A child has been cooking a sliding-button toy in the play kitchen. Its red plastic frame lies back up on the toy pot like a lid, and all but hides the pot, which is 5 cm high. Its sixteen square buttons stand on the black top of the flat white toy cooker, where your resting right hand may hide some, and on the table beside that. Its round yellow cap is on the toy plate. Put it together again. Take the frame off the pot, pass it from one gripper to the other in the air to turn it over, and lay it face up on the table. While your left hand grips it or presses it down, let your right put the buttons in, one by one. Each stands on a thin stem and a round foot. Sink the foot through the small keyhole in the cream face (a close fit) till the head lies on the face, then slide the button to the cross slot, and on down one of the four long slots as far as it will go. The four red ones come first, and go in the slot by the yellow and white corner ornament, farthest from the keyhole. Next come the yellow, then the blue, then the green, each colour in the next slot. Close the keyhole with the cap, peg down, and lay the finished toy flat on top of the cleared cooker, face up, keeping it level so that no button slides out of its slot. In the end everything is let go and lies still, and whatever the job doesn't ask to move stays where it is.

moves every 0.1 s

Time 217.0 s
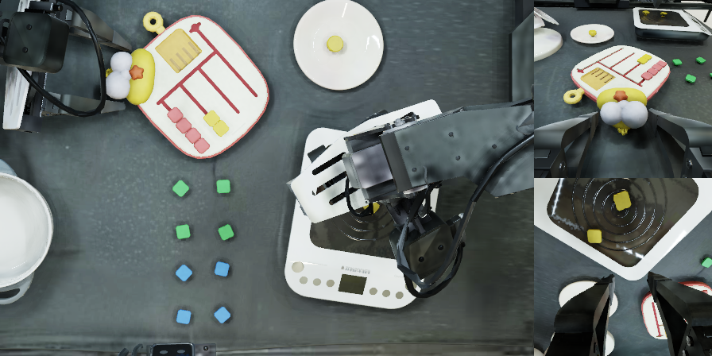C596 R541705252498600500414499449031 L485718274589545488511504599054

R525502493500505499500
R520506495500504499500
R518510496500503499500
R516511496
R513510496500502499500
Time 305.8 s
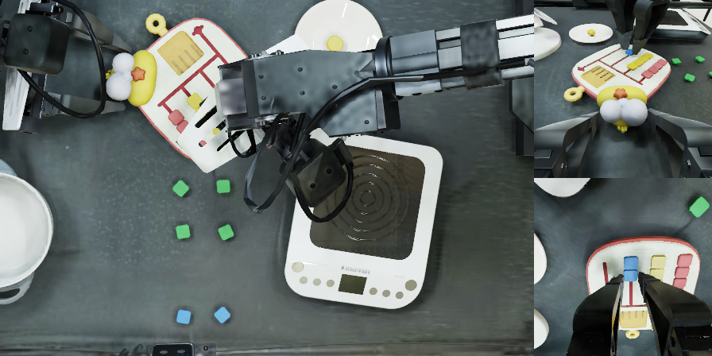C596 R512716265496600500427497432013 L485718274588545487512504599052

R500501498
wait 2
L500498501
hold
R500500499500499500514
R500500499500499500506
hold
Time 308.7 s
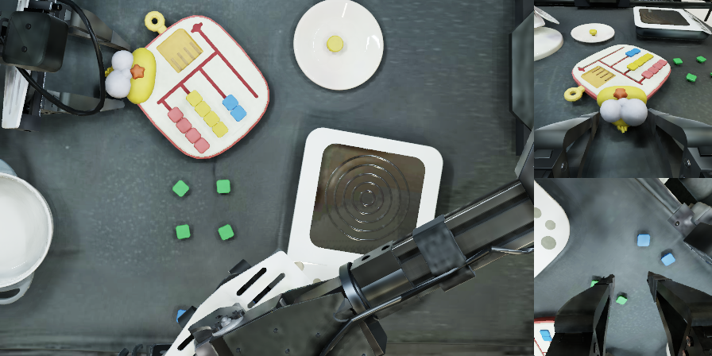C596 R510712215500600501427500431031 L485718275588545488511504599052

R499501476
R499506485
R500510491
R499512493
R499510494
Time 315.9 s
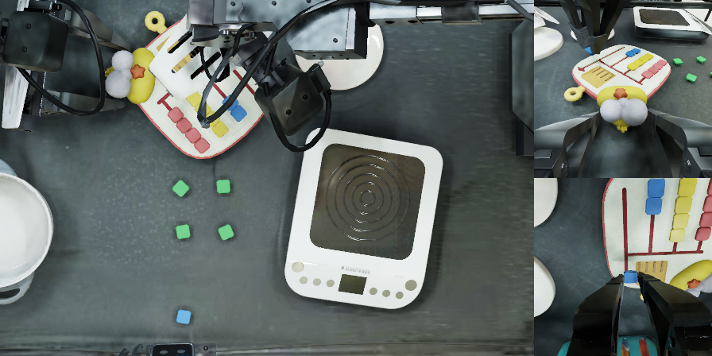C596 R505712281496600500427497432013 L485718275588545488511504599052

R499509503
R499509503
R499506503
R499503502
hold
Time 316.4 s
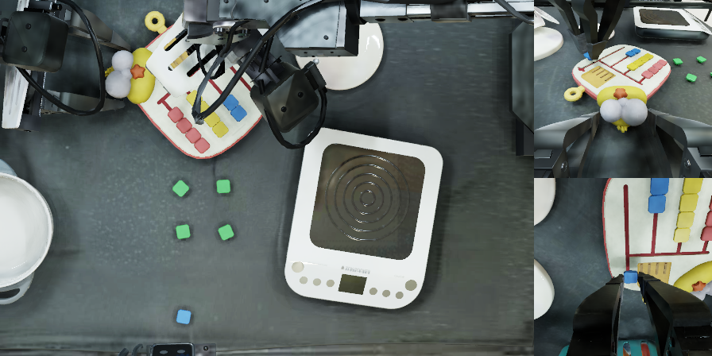C596 R505714282497600500427497432013 L485718275588545488511504599052

hold
hold
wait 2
R499500503
R498502505
R498502506
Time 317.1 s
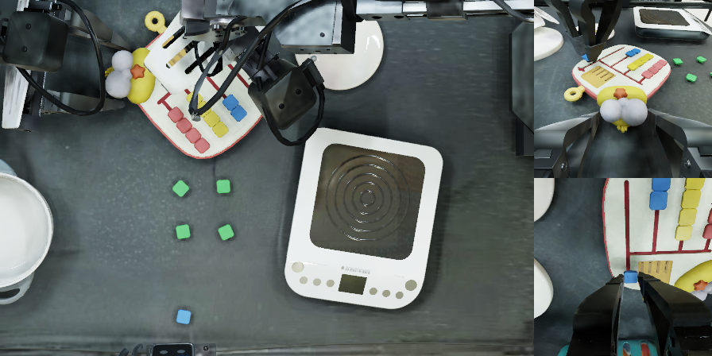C596 R505714283497600500427497432013 L485718275588545488511504599052

R498503506
R497502507
R498502505
R499501504
R499501502
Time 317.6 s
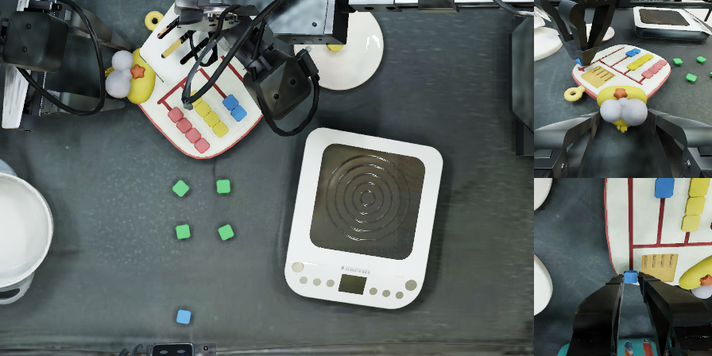C596 R504715285497600500427498432013 L485718275588545488511504599052

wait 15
R498501501
R498502501
R498504501
R498504501
R498504500
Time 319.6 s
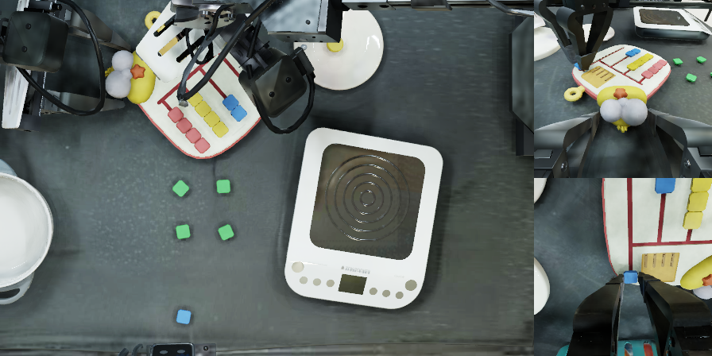C596 R503716286497600500427497432013 L485718275588545488511504599052

R499505500
R500504500
R500502500
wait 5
R501502500
hold
R501502499
hold
R501500497500499500490
R502499494500499501490
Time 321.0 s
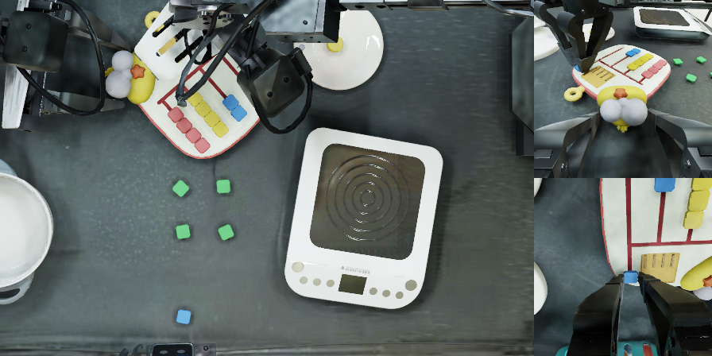C596 R502717286496600500427497432013 L485718275588545488511504599052

R503497492500498501490
R503496490
R504495491
R505496489
R506496489
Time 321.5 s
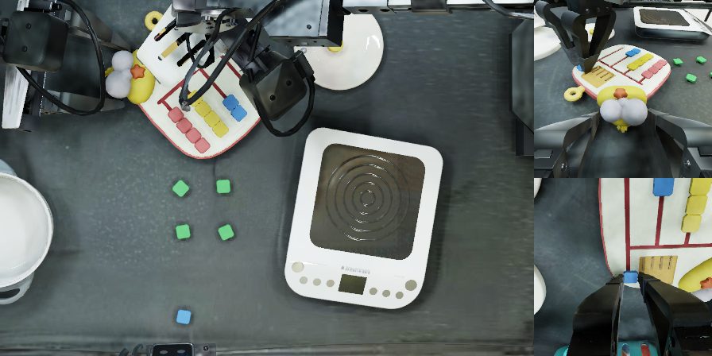C596 R503717285496600500428497431013 L485718274588545488511504599052

R507497489
R509498488
R509498489
R509498490
R509498492
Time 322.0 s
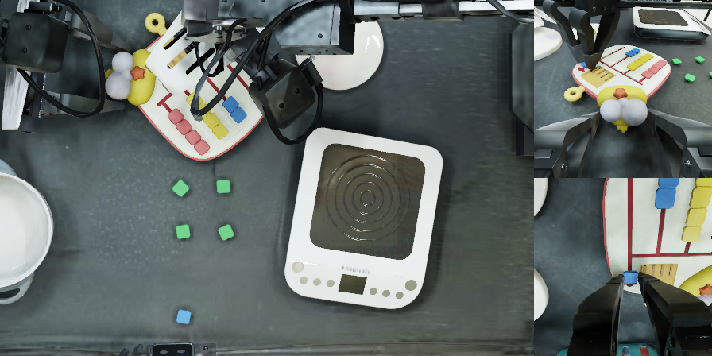C596 R504717283495600500428496431013 L485718274588545488512504599052

R510499490
R511500490
R510500490
R508501492
R507501493
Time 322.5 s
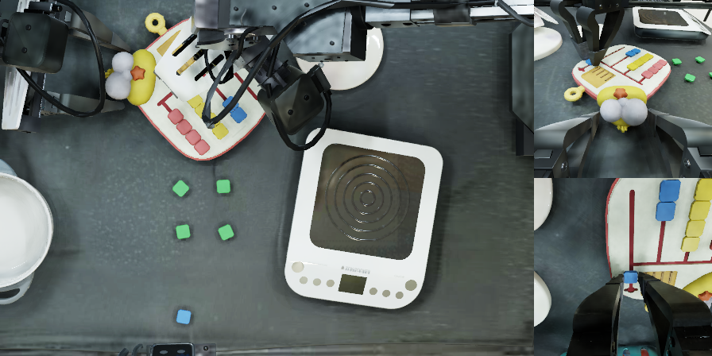C596 R506717282494600500428496431013 L485718274588545488512504599052

R506500494
R506500494
R506500494
R506500494
R504500495
R503500497
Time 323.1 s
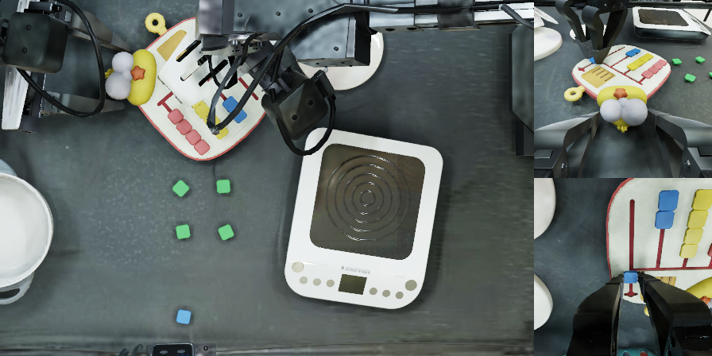C596 R507717280495600500428496431013 L485718274588545488512504599052

R502500498
hold
hold
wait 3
R498498499500501500490
R496496499
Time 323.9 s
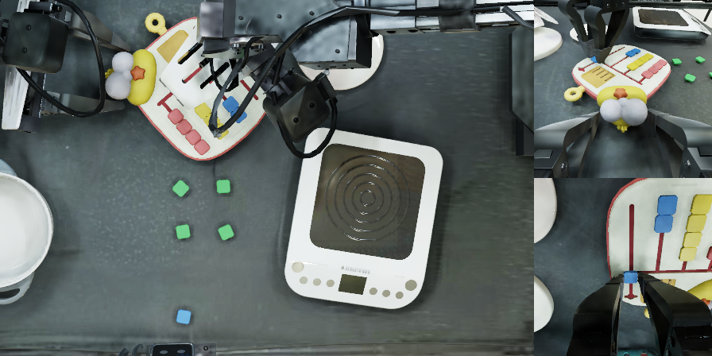C596 R508717280496600500428497431013 L485718274588545488512504599052

R494494498500501502490
R491494498
R491494498
R491494496
R492494496
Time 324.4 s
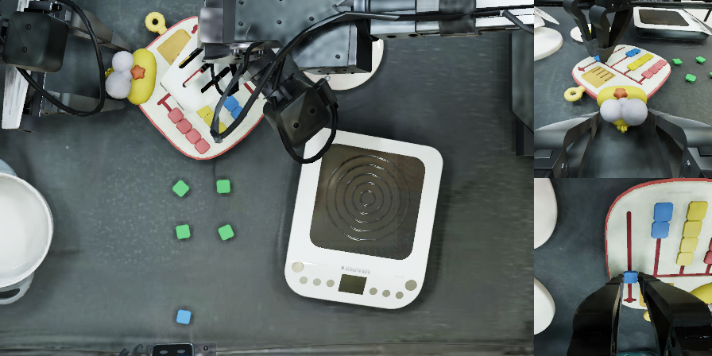C596 R508717279497600500427497432013 L485718274588545488512504599052

R491494494
R490497493500499502490
R490499492500499501490
R489501493
R489500491
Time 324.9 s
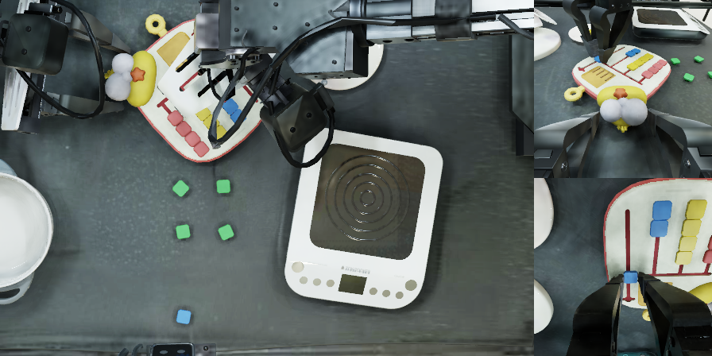C596 R508717278497600500427498432013 L485718274588545487512504599052

R488500488
R490501490
R489500489
R489500489
R490500489
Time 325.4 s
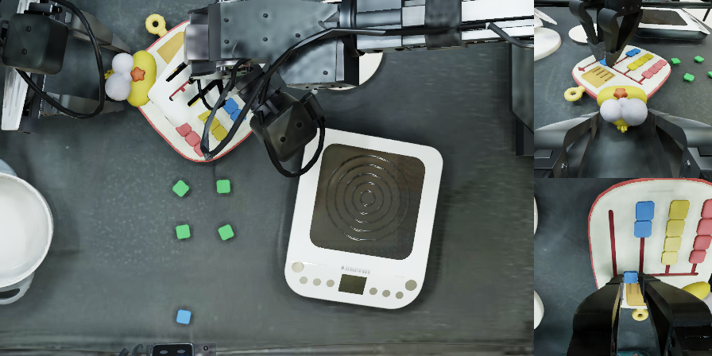C596 R505717276496600500427498432013 L485718274588545487512504599052

R489501489
R489500488
R489500488
R491501490
R493502492
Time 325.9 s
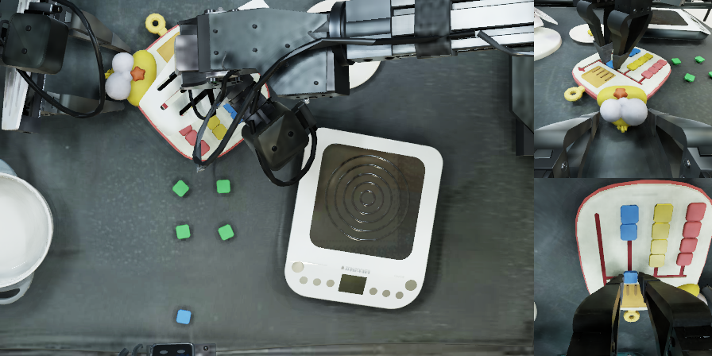C596 R504717274497600500427498432013 L485718274588545488512504599052

R496501491
R499500491
R501498490
R502499490
R504499491
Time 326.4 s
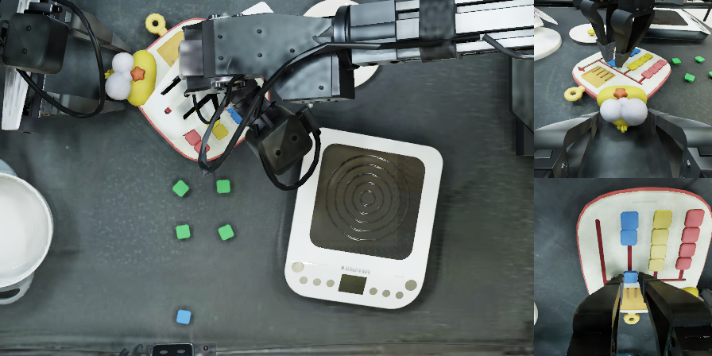C596 R505717273497600500427498432013 L485718274588545488512504599052

R505499493
R504499494
R503499494
R504499494
R502499495
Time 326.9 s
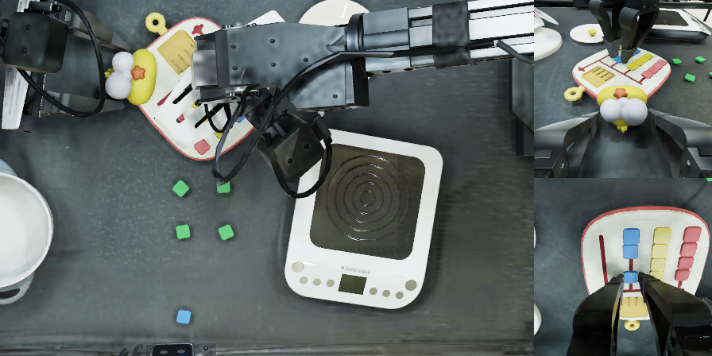C596 R507717271496600500427497431013 L485718274588545488512504599052

R502499494
R503500494
R502500495
R503499494
R503499494
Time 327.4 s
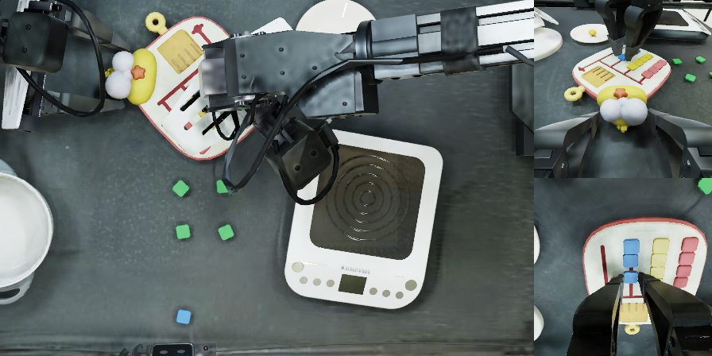C596 R509717269496600500427497431013 L485718274588545488512504599052

R502499494
R501499495
R502499495
R502499495
R500498495
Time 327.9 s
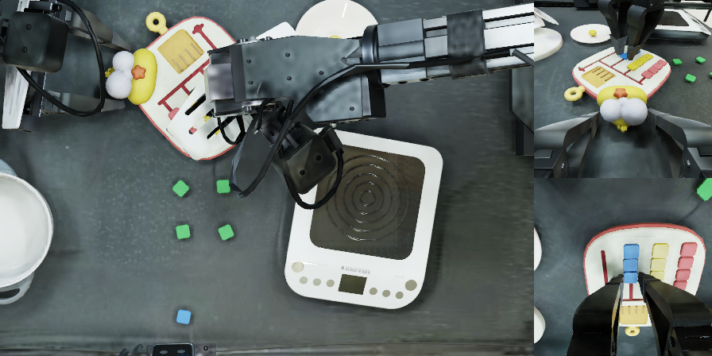C596 R510717268495600500427497432013 L485718274588545488512504599052

R501499495
R500499496
R500499496
R500499496
R500499496
R500499497
R500499497
R500499498
R500499498
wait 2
R500500499500500500514
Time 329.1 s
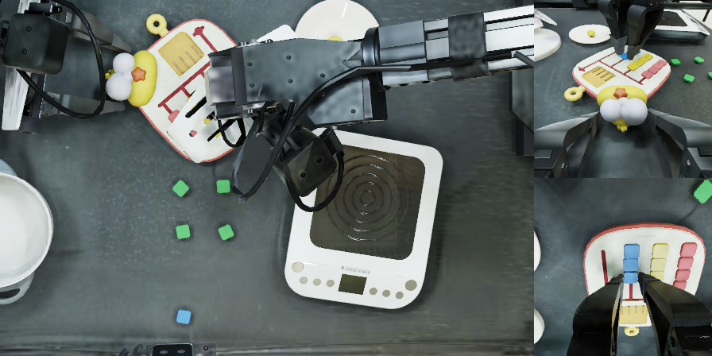C596 R510717268495600500427497431014 L485718274588545487512504599052

R500500499500500500506
hold
R498499504
R497499506
R498499505
R498500505
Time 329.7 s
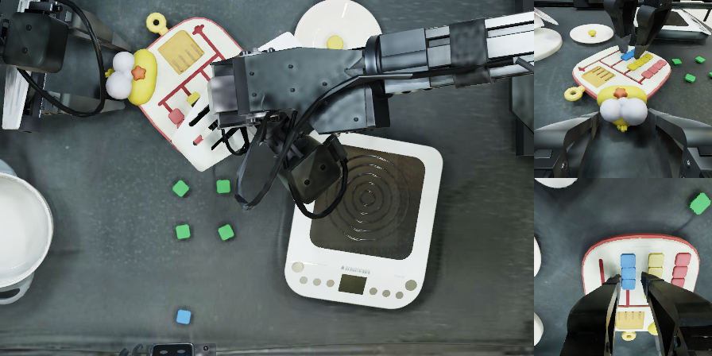C596 R511717266496600500428497431018 L485718274588545488512504599051

R497487499500501501513
R496474493500500500513
R493475478500495500508
R490483464500489501500
R490490457500486501500 L500500498
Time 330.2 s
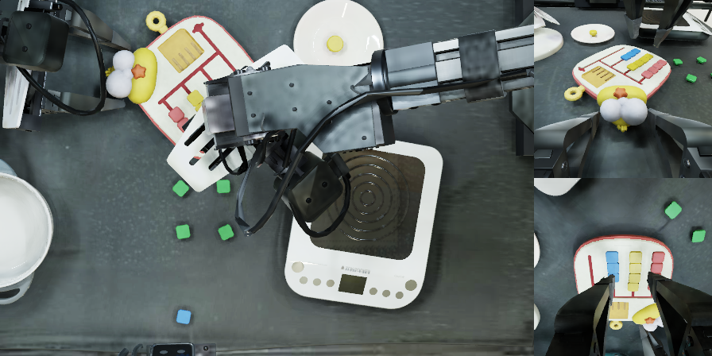C596 R509710259496600500432497427031 L485718275588545488511504599051

R490496455500485500500 L500500498
R490500457501485499500 L500500498
R490502457501484499500
R490502456501484499500
R490501455500484499500
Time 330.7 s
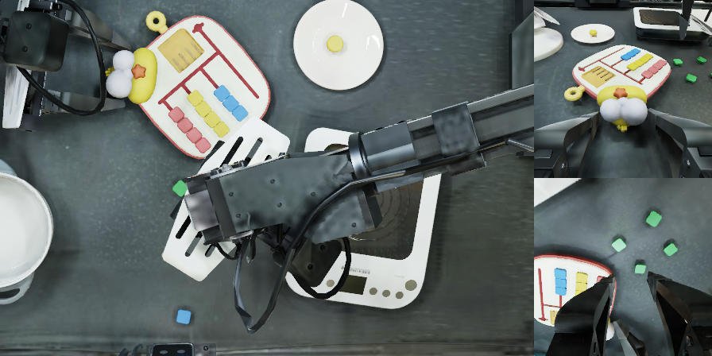C596 R506709241497600500449498414031 L485718275588545488511504599051

R491502456500484498500
R491501456500484498500
R491501455500484499500
R491501454500484499500
R492502454500484499500
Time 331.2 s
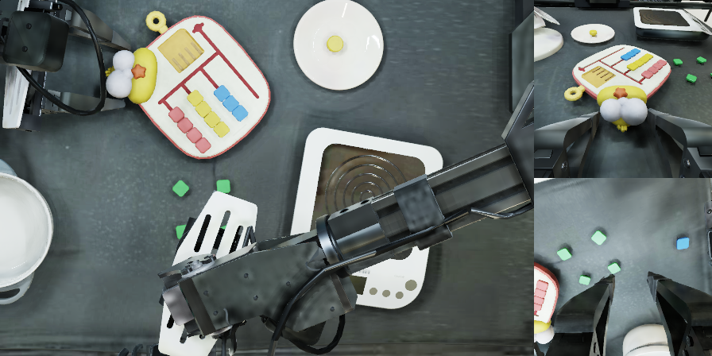C596 R502710223499600500470500405031 L485718275588545488511504599051

R492503456500485499500
R493504460500486500500
R495503470500490500500
R496509481500494500500
R497513489500496500500
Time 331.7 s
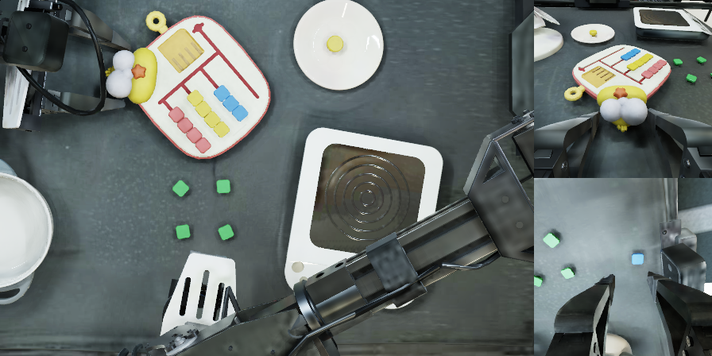C596 R501713211501600500484501401031 L485718275588545488511504599051

R498515492
R497513492
R498511493
R499508493
R499506493
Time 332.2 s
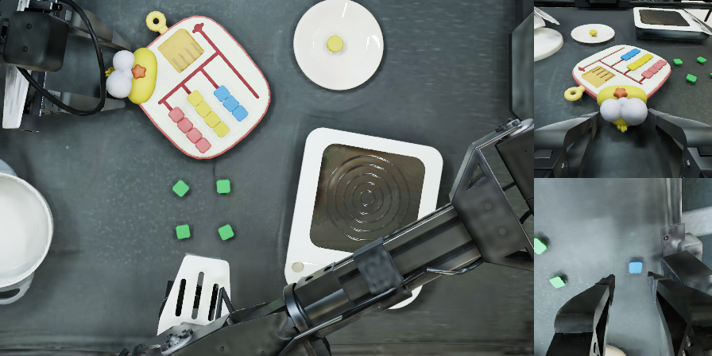C596 R500718210501600500485500401031 L485718275588545488511504599051

R499507494
R500509495
R500509495
R501507495
R502505494
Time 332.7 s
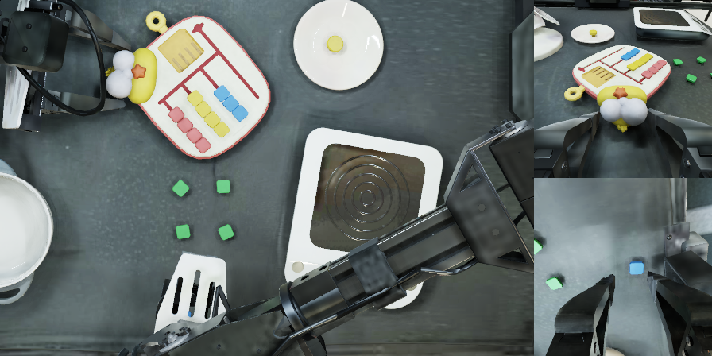C596 R499719210500600501485501401030 L485718275588545488511504599051

R503505494
R503505494
R503505494
R504505493
R503504494
R504503493
R503503493
R503502493
R504503493
R503505493
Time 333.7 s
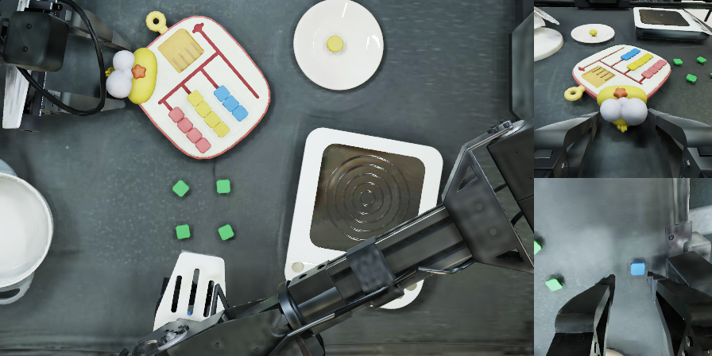C596 R499720211500600501485501401030 L485718275588545488511504599051

R503504493
R504504493
R504503493
R503502492
R504503493
R504502493
R504502493
R504502493
R504502493
R504503493
R504502492
R504502493
R504502493
R505496491499500500500
R506489489499503500500
R507493489
